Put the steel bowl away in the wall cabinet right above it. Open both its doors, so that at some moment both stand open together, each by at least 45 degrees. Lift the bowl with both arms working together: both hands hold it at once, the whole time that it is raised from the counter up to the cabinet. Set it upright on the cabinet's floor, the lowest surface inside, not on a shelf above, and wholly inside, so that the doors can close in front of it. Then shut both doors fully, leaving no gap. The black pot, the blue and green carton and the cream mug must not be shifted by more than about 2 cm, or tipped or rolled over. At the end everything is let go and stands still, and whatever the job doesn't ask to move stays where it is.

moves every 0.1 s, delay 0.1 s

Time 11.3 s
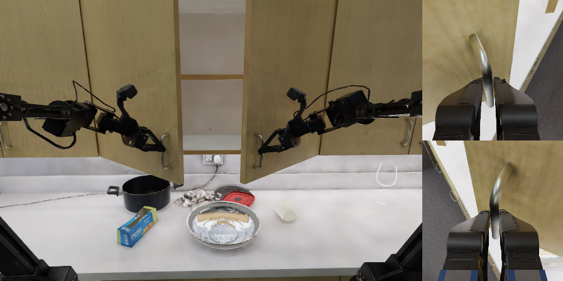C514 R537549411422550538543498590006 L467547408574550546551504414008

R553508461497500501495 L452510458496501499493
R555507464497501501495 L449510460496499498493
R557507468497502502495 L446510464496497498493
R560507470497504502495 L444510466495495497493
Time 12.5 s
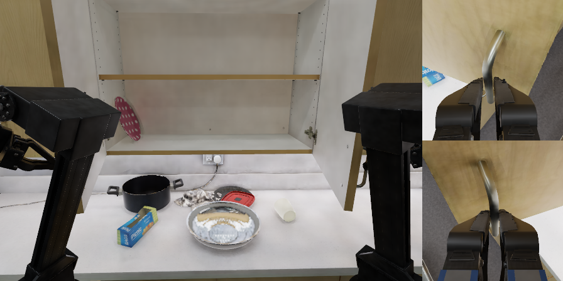C514 R594550383429552546554499584005 L413548377563553557566503425008

R521505503500506503495 L479507501500493496493
R511504504500503503495 L488506502500496497493
R505505504500501504495 L493506503500498496493
R504504505500501504495 L494506503500499496493
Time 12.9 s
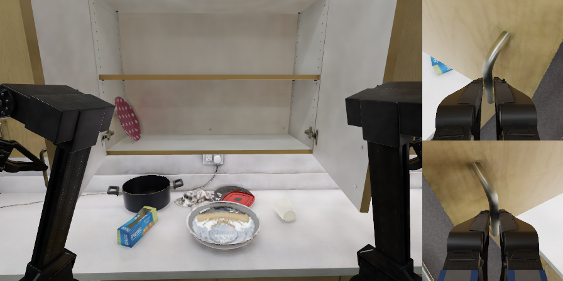C514 R600550382432553550559499581005 L407549376559553561570503429007

R505505505500501504495 L495506503500499496493
R504505504500501504495 L495506503500498497493
R504504504500501504495 L495506503500498497493
R504504505500501504495 L495506503500499496493
R504504505500501504495 L495507503500499496493
R504504505500501504495 L495506503500498497493
R504505504500501504495 L495506503500498497493
R504505504500501504495 L495506503500499496493
R504505504500501504495 L495506503500499496493
R504505504500501504526 L495506503500498497525
R504505504500501504526 L495507503500498496525
R502504503500501504520 L497506502500499496517
L501503500500501496500
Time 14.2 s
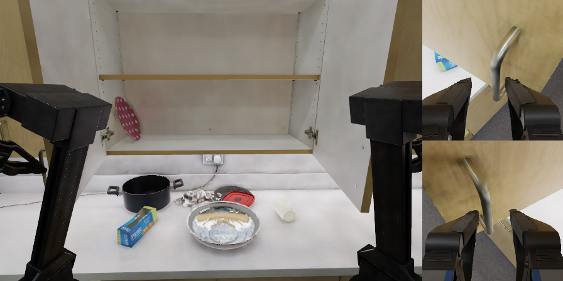C514 R602551383432552552560500580028 L405550376558553562572503431030

L502502500
L502501499
hold
R507501493 L494500492
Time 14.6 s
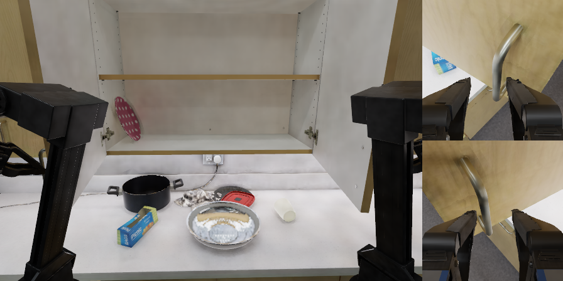C514 R602551384431551552560501580031 L405550376560551562572501430030

R517500487 L485500485
R515506473496503498500 L489508472495498502500
R508510462493505495500 L496515462491496504500
R487516458489507494500 L516523458487496504500
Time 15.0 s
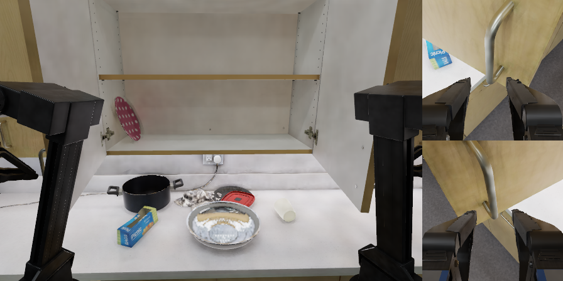C514 R605552378431552551561504579031 L403552370560553560571499430030

R470520458486507495500 L531528458484495504500
R453523466485507496500 L549530467483496503500
R444524474485508497500 L560531475483497502500
R437526485486508498500 L566532485483497499500
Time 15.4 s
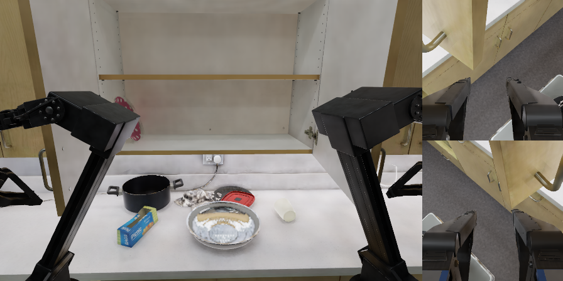C514 R593559365438563547568513572031 L416562358555565553575490434030

R436528493487508499500 L568532491484497497500
R438531501487509502500 L565534499485496495500
R442533506487510505500 L559535504485494493500
R454531512490510506500 L546531511488493492500
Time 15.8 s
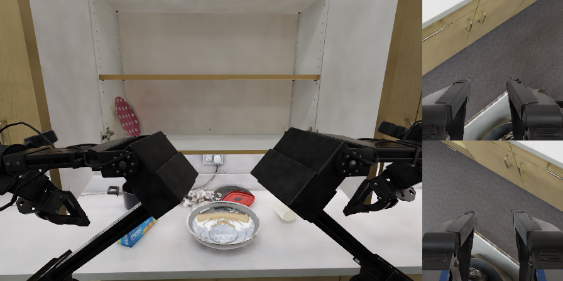C514 R571569363444571543577526558031 L439573356555572543578475443030

R464528515492510506500 L536526515491492492500
R474524521493512505500 L524522523493489493500
R480523525494513505500 L518520529494487494500
R486522533496516504508 L513519539494484496508
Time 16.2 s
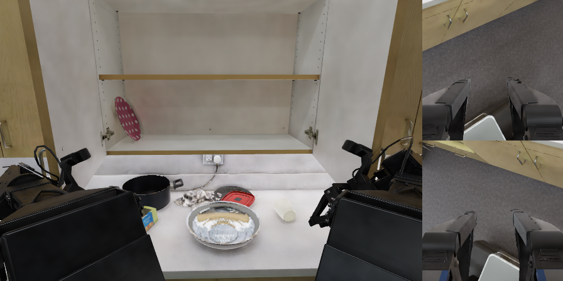C514 R558579368445572542582538542031 L451582363557571541581461456030

R491522539496519503508 L511519545494481497508
R495524547496522501509 L512520553494478499509
R497527552496523499506 L513522558495476500506
R497529556498524497508 L517523562497476502508
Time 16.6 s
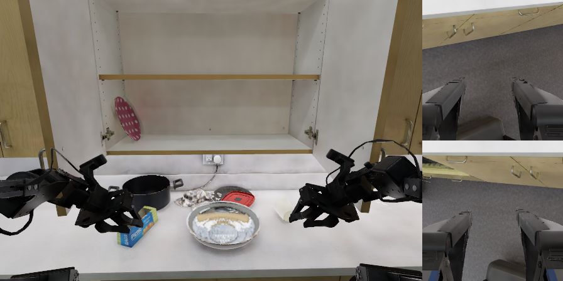C514 R554587382453573551588544518041 L456589378550572548586453480041

R496530558499524496505 L519522565499475503505
R494531559502524496507 L524525564502474503507
R492532561505524497505 L528527563505475502505
R492534557508522498500 L532532560508475501500
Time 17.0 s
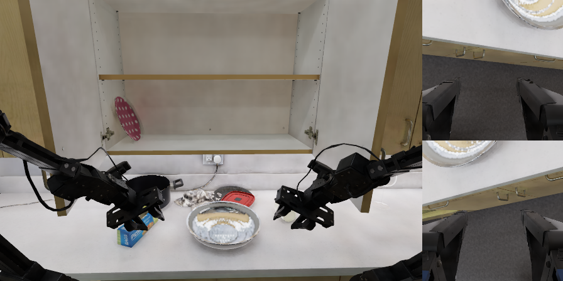C514 R552599400472576559589543487049 L464600398533575557588453511050

R494522540507513499500 L522520540507484500500
R492523541509511500500 L524521539508486500500
R491533546511513503500 L527530545510483497500
R489543551513516505500 L534541549513479496500
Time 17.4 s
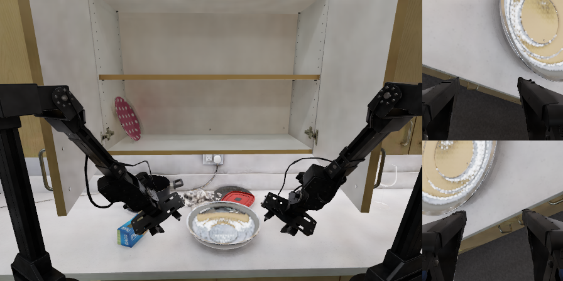C514 R550611414486572568583546468050 L471612413517573567582452532051

R490543547513514506500 L534540544515482495500
R491539542513511506500 L530537539515484495500
R493529532512507505500 L523527530512488495500
R494520524510505504500 L517518523510491495500
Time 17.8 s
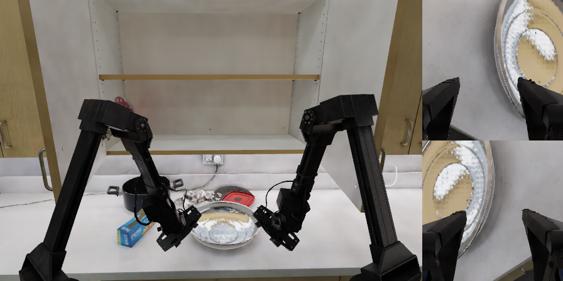C514 R548628428495563577571557458050 L481628426503563578570443543051

R495507515507501502500 L511505515507496497500
R495498509505499501500 L508495510506499498500
R496494506503498500500 L507491507504501498500
R496493505503498500500 L507490505504501498500
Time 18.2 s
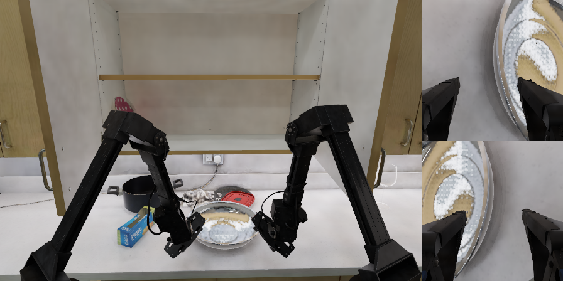C514 R548633432497559581567561458050 L483634430499559581566440545051

R495493505503498500500 L507490505504502499500
R496493504503498500500 L506491505503501499500
R497494504 L506492504503501499500
R497495503 L504494503
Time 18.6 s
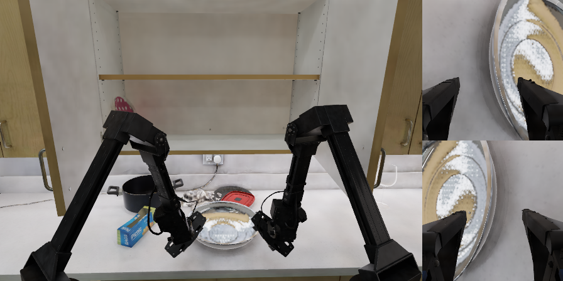C514 R547633433496558581568562459050 L483633431500558582566439544051

R498496502 L502494503
R499496501 L501496502
R499497501 L501496501
R499497501 L501497501
